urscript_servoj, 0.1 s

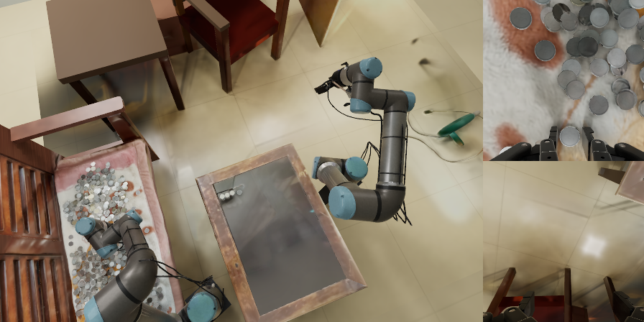R joints 44 -127 110 -96 -70 -41, 373 -540 438, 50 -3 -86, 2 100 -3, 87. L joints 94 -62 107 -138 -91 4, 580 645 13, 6 -1 -100, 0 100 -1, 32. Camera 6 259 1505, 28 -24 -93, -64 -76 0
servoj([0.7736, -2.2223, 1.9169, -1.6714, -1.2288, -0.7150]) # right
rq_move(1) # right
servoj([1.6380, -1.0881, 1.8738, -2.4158, -1.5806, 0.0708]) # left
rq_move(162) # left

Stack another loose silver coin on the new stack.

rq_move(0) # right
rq_move(255) # left
